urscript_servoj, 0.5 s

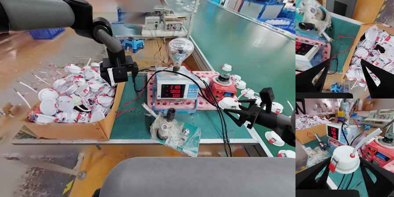R joints -19 111 -64 -123 63 -45 -21, 390 -287 170, 74 61 -29, 63 -78 -4, 75. L joints -91 54 -80 -92 -6 -46 -73, 449 166 258, 0 0 -100, -25 97 1, 86. Torso joints 600. Base. Camera 64 59 556, 70 0 -72, 0 -100 0
servoj([-0.3256, 1.9317, -1.1087, -2.1536, 1.0924, -0.7789, -0.3724]) # right
rq_move(43) # right
servoj([-1.5911, 0.9388, -1.3992, -1.6096, -0.1105, -0.7974, -1.2731]) # left
rq_move(11) # left
set_torso([0.600])
set_base([0.000, 0.000, 0.0000])

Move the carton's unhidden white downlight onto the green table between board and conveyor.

servoj([-0.3106, 1.9559, -1.1312, -2.0775, 1.1927, -0.7945, -0.3312]) # right
rq_move(101) # right
servoj([-1.5383, 1.0528, -1.3725, -1.5387, -0.1094, -0.7845, -1.2778]) # left
set_base([0.000, 0.000, 0.0003])
